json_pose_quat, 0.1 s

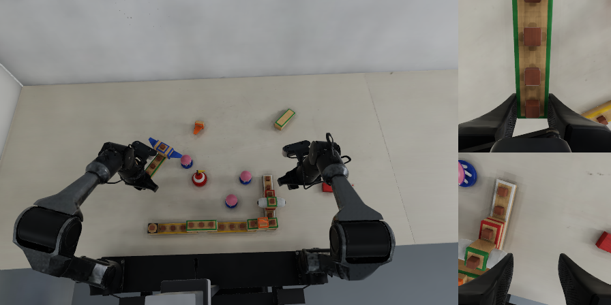R 234 -283 117, -4 8 -100, 25 -97 -8, 49. L 267 217 90, -1 0 -100, -56 -83 1, 31. Camera -40 -48 1013, 40 -3 -92, -5 -100 1
{"right": {"position": [0.234, -0.283, 0.117], "rotation": [0.040, -0.991, -0.125, 0.013], "gripper": 0.049}, "left": {"position": [0.267, 0.217, 0.090], "rotation": [0.002, 0.957, -0.291, -0.005], "gripper": 0.031}}

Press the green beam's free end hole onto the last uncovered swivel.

{"right": {"position": [0.245, -0.304, 0.109], "rotation": [0.048, -0.998, 0.037, 0.014], "gripper": 0.051}, "left": {"position": [0.218, 0.194, 0.095], "rotation": [-0.001, 0.982, -0.186, 0.011], "gripper": 0.000}}
